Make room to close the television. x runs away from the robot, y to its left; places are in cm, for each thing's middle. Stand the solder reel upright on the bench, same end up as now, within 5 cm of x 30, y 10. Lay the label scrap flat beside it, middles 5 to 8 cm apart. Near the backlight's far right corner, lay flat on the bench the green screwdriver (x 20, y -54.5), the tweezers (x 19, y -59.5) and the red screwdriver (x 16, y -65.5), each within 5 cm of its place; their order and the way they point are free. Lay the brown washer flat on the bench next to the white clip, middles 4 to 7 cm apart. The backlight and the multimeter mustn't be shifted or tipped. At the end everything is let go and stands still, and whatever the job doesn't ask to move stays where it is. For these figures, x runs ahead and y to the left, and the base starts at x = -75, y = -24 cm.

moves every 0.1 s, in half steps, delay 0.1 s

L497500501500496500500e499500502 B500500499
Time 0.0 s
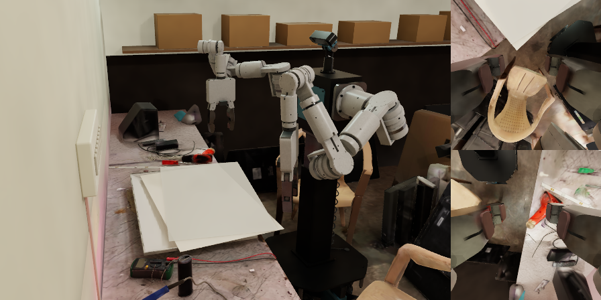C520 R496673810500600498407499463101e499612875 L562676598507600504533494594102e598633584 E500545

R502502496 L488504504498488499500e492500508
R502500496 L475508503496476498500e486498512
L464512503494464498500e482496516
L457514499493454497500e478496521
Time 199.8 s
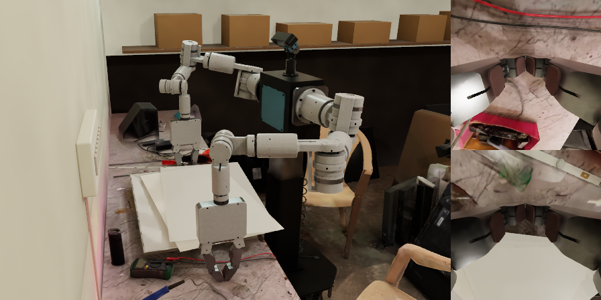C520 R451714757500600501596500529016e450586836 L500718541501600500597499525015e579608545 E500545

hold
hold
hold
hold
R500502500
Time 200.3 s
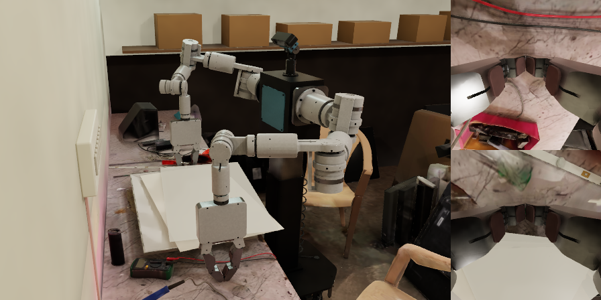C520 R451714757500600501596500529016e450585835 L500718541501600500597499525015e579608545 E500545

hold
hold
hold
hold
R500502500
R500504500
hold
hold
hold
hold
hold
R500502500
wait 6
R498500510
R495498517
R495498513
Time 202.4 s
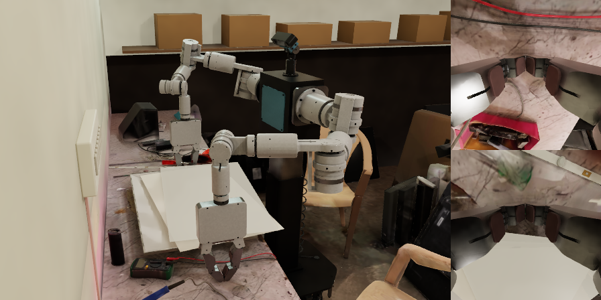C520 R451715757500600500596500529016e451585836 L500718541501600500597499525015e579608545 E500545

R495500511
R496502516
R495500517
R496500516
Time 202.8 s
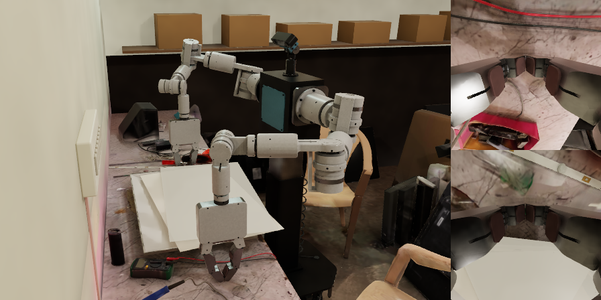C520 R449714759500600500596500529016e451585839 L500718541501600500597499525015e580608545 E500545

R496500516
R497500514e507486509
R497502512e506486507
R497502514
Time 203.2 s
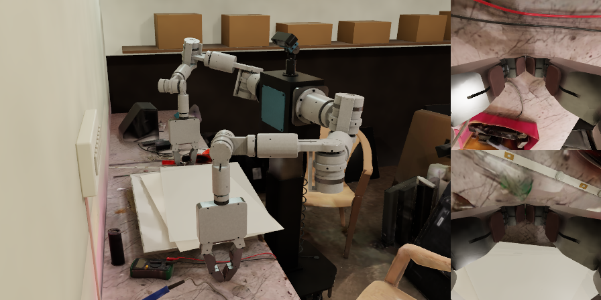C520 R449714762500600500596500529016e452584842 L500718541501600500597499525015e580608545 E500545

R496500509
R496500509
R496500509
R499500508
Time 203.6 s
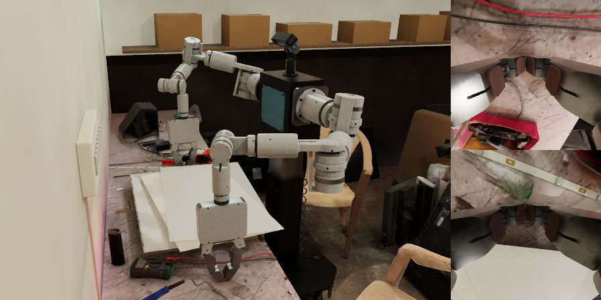C520 R448714764500600500596500529016e453583843 L500718541501600500597499525015e580608545 E500545

R500500506
R498502506
R498502506
R500500506e504488502
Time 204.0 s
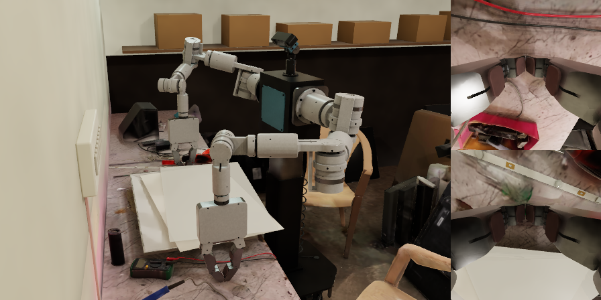C520 R448714765500600500596500529016e453583844 L500718541501600500597499525015e580608545 E500545

R498500506e504486502
R497500507
R498500506
R500500504
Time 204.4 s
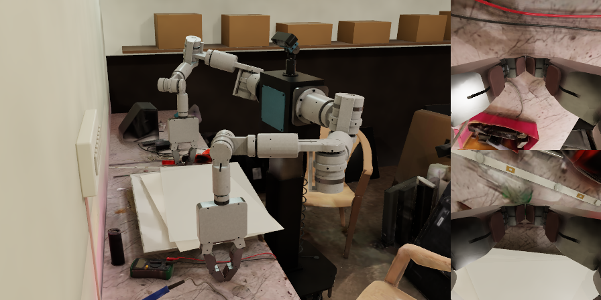C520 R447714766500600500596501529016e454581845 L500718541501600500597499525015e580608545 E500545

R500500504
R498500506
R498502506
R500502506
